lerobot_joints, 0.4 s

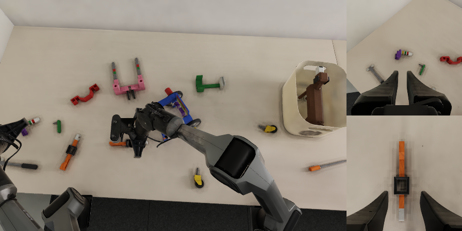R joints 56 128 -97 19 48 -49, 233 147 53, -3 35 -94, 100 8 -1, 44. L joints 45 51 -45 -6 52 9, 170 460 250, 46 42 -78, 67 -74 0, 12. Camera -3 0 878, 37 2 -93, 6 -100 0
{"right_j1.pos": 55.9, "right_j2.pos": 127.6, "right_j3.pos": -96.8, "right_j4.pos": 19.0, "right_j5.pos": 47.6, "right_j6.pos": -49.2, "right_grip.pos": 46, "left_j1.pos": 45.0, "left_j2.pos": 50.8, "left_j3.pos": -45.4, "left_j4.pos": -5.6, "left_j5.pos": 51.8, "left_j6.pos": 8.9, "left_grip.pos": 13}

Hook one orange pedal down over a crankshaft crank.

{"right_j1.pos": 56.4, "right_j2.pos": 127.5, "right_j3.pos": -96.2, "right_j4.pos": 19.3, "right_j5.pos": 46.7, "right_j6.pos": -49.7, "right_grip.pos": 47, "left_j1.pos": 45.0, "left_j2.pos": 50.8, "left_j3.pos": -45.4, "left_j4.pos": -5.6, "left_j5.pos": 51.8, "left_j6.pos": 8.9, "left_grip.pos": 13}
